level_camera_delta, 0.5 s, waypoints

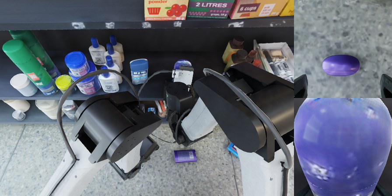R 125 513 404, 20 23 95, 98 -8 -19, 53. L -57 739 213, -7 87 49, 98 -4 21, 81. Camera 554, 0 85 53, 100 0 0

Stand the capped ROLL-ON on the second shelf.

R495503513509497505459 L499501499498500501499
